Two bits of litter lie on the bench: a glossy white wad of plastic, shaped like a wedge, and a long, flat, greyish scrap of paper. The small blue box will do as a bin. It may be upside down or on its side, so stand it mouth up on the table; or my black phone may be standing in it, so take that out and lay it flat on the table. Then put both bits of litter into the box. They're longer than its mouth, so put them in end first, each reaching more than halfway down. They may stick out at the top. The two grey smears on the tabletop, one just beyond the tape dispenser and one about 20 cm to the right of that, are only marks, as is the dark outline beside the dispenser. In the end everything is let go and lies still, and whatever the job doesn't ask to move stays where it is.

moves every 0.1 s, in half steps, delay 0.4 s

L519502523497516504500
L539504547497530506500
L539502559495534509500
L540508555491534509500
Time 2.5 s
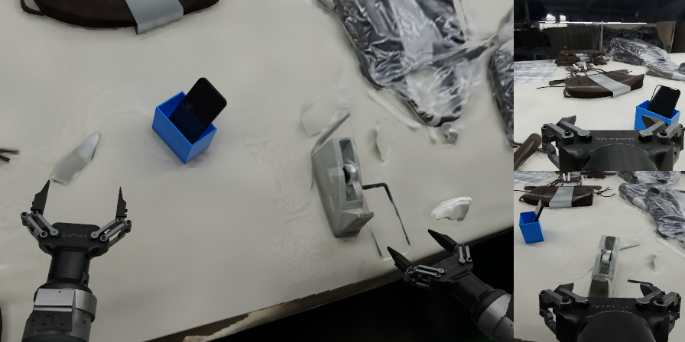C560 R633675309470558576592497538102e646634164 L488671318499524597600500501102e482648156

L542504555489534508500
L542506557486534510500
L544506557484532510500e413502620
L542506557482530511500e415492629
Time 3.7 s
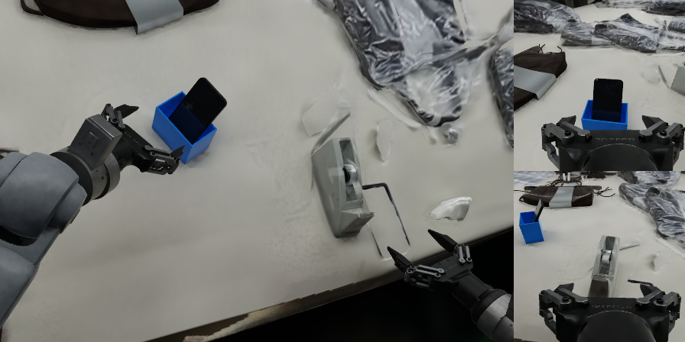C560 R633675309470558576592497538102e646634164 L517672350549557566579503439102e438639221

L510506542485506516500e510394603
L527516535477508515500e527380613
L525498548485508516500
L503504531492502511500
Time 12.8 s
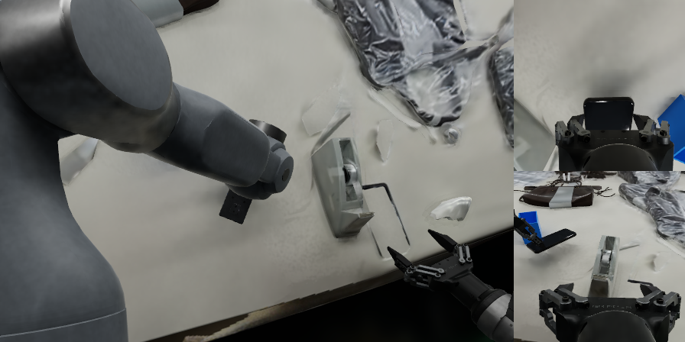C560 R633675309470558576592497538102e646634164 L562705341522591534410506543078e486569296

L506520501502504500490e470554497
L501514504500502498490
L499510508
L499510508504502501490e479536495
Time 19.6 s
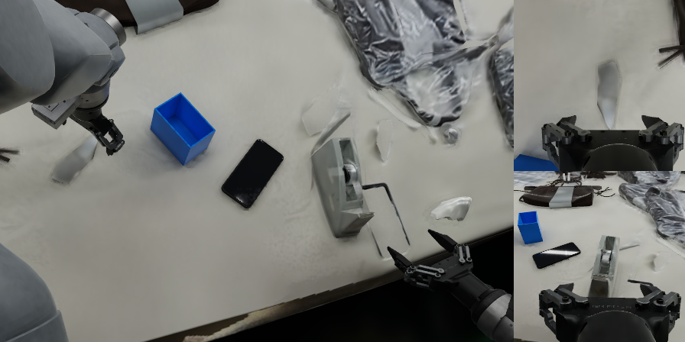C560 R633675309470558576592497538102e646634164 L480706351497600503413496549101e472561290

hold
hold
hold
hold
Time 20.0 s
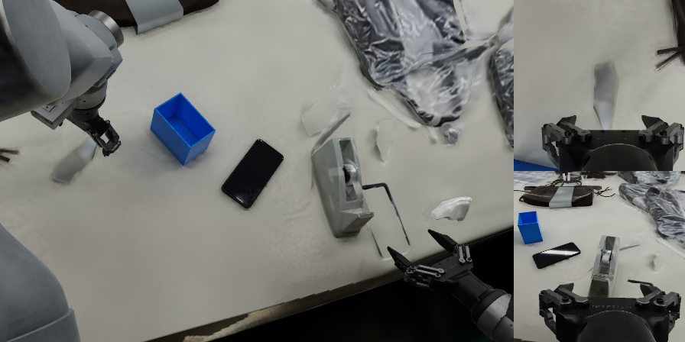C560 R633675309470558576592497538102e646634164 L479708352496600503413496549101e474562291

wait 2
L500504498498500502463
L501510496498502502463
L501510494500502500471
L501512494500502500490
L501512492
L501510494
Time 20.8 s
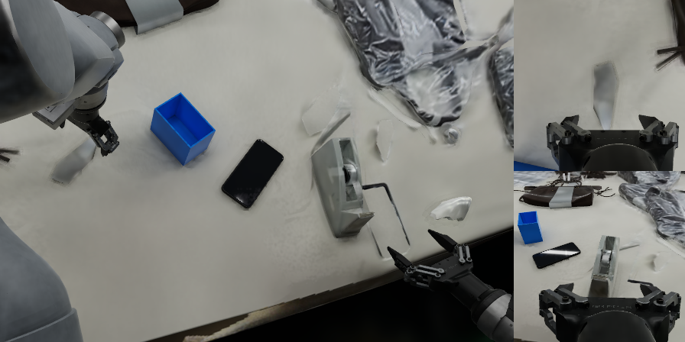C560 R633675309470558576592497538102e646634164 L479709352496600502413495550074e474563291

L501510496
L501514496
L503512494
L502510498
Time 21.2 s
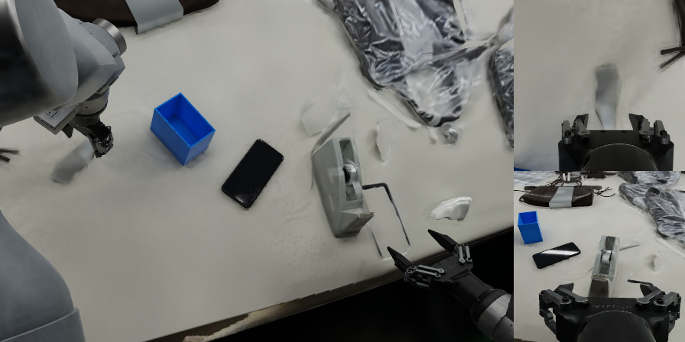C560 R633675309470558576592497538102e646634164 L480711351495600502414495551065e475564292

L502512500
L502512498
L502510500
L502508502
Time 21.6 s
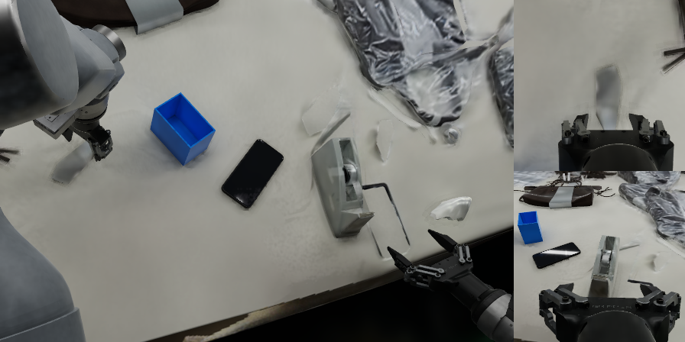C560 R633675309470558576592497538102e646634164 L480713350495600502414495551065e475566292

L502510500
L504508501
L500500500
L500500500
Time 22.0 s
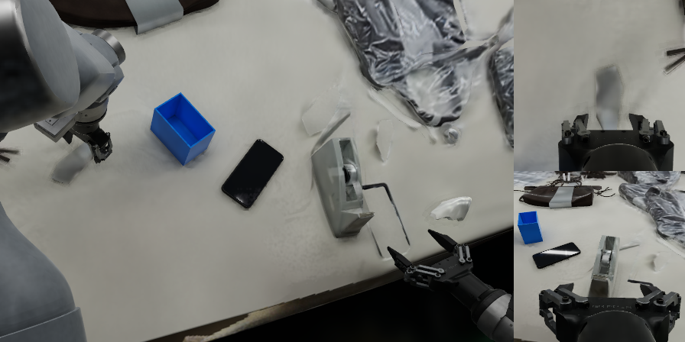C560 R633675309470558576592497538102e646634164 L479716350495600502414495551065e475567292

hold
hold
L500500500500500500460
L500500500500500500460
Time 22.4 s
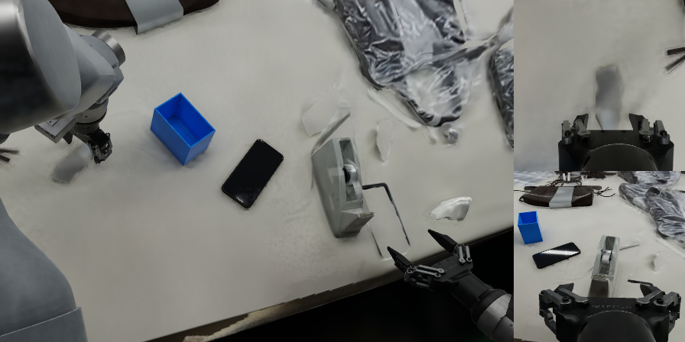C560 R633675309470558576592497538102e646634164 L479716350495600502414495551065e475568293

L496502499500500502460
L496502497500500502471
L496502497500500500475
L499502496500500500475
L499502496500500500475
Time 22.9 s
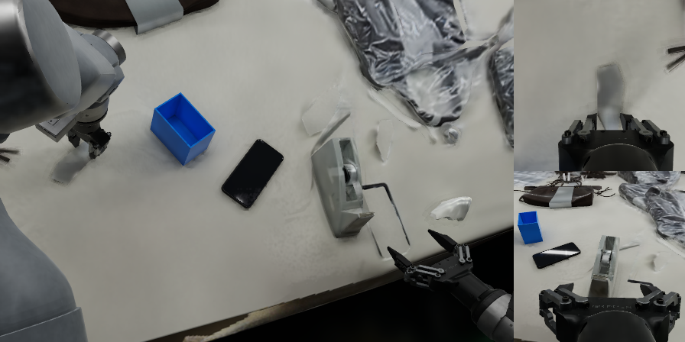C560 R633675309470558576592497538102e646634164 L480716350496600502414495551033e475568293

L502458498506504501490
L508412503512508500490
L516402513522512499490
L522424512531516499490
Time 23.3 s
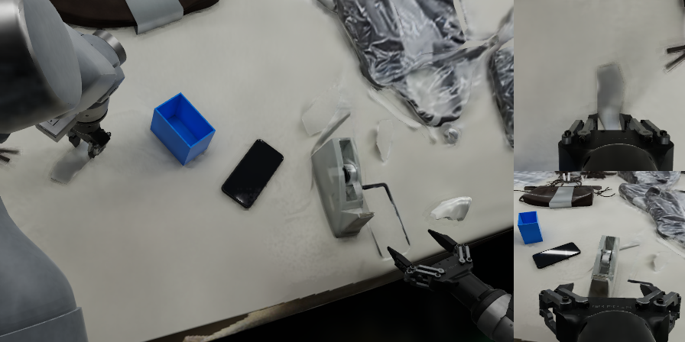C560 R633675309470558576592497538102e646634164 L480715350495600503415494552033e474563291

L535446497531516495490
L536446502533514493490e450458456
L536450506534510491490e448472458
L542450506534506489490
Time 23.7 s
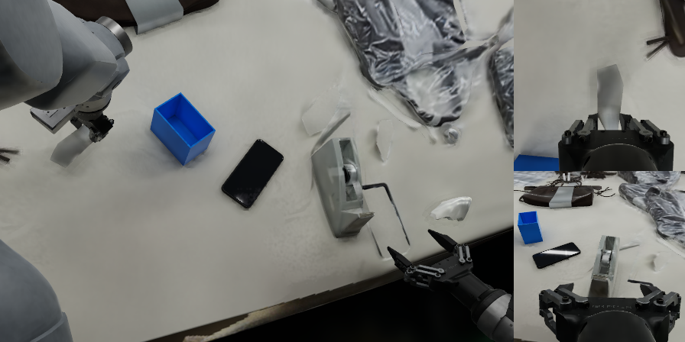C560 R633675309470558576592497538102e646634164 L482700354495598519419485557033e471553286

L543452511534502487490
L545454511535500485490
L543458513535498483490
L543460513533494483490
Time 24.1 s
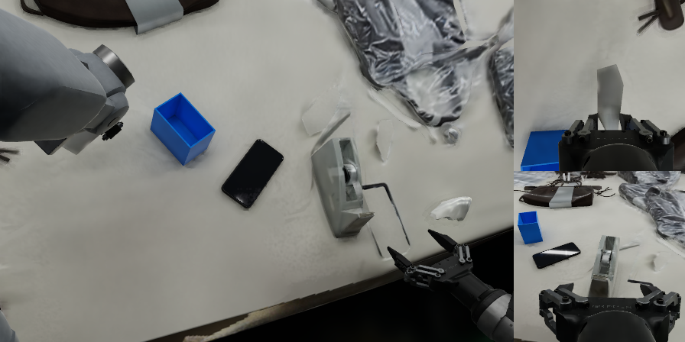C560 R633675309470558576592497538102e646634164 L488689357501590544423473558033e463546279

L541464512531490481490
L543466513531490481490
L540470514530486478490
L542472517528484478490e484552514
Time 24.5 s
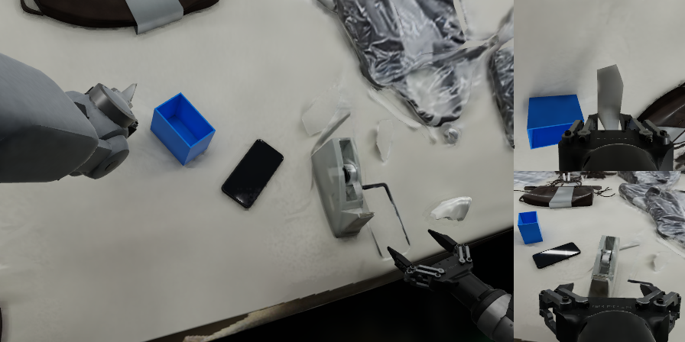C560 R633675309470558576592497538102e646634164 L497679362509572568418467546033e457548276

L542474519526482478490e484562514
L542474519524482475490
L539478520522480473490
L539482522522480475490e499582520
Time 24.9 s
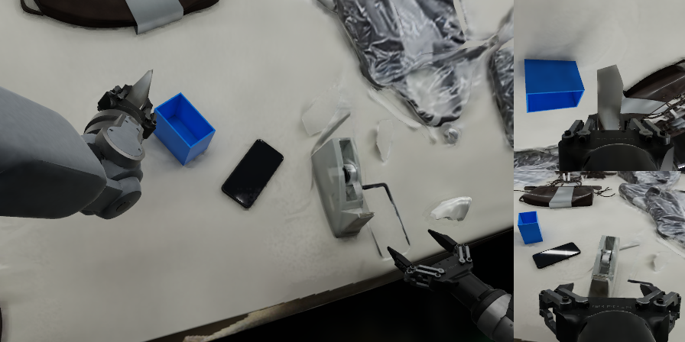C560 R633675309470558576592497538102e646634164 L505673365510554584409470530033e455557279

L532490513512488486490e483568503
L518498513508486485490
L515492519511484483490
L526498516510486485490e503568507
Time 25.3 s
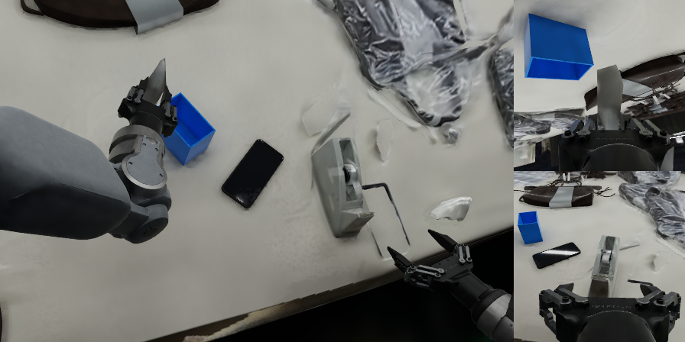C560 R633675309470558576592497538102e646634164 L512669369507540592403481516033e455568282

L519496511507492491490e485562494
L505504509505490491490
L500502510505490491490
L513504510505492491490e495556493
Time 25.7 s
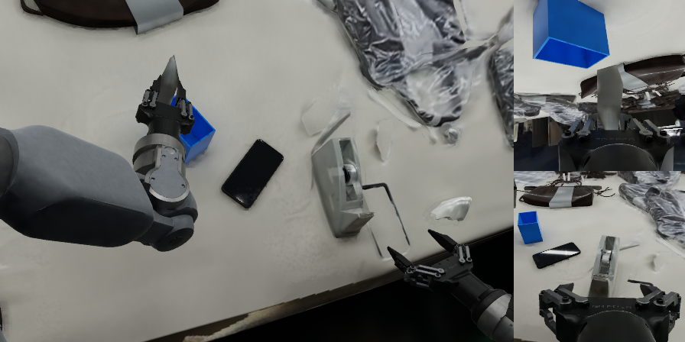C560 R633675309470558576592497538102e646634164 L518669371502533594401491505033e455581284

L513502510505492491490e490564486
L501508508504488490490
L500504510503490492490
L507498507503496494490e497532491
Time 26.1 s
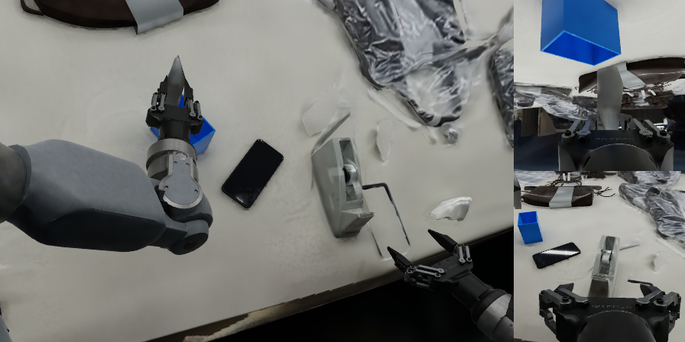C560 R633675309470558576592497538102e646634164 L520670372499529596400496500033e455590284

L505494505e490524488
L491498503
L493496503
L493496503
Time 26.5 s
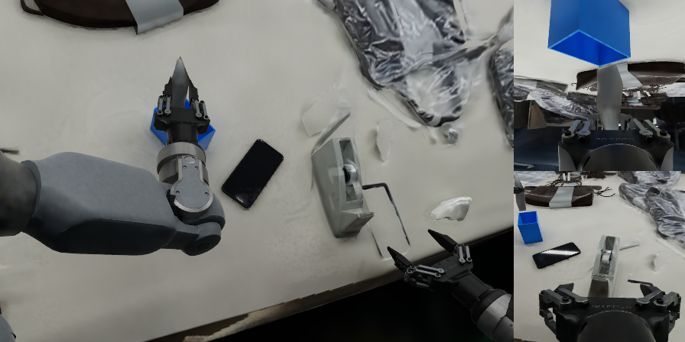C560 R633675309470558576592497538102e646634164 L521671373495528596400502495033e455598283

L493496503
L493498503
L496498501
hold
hold
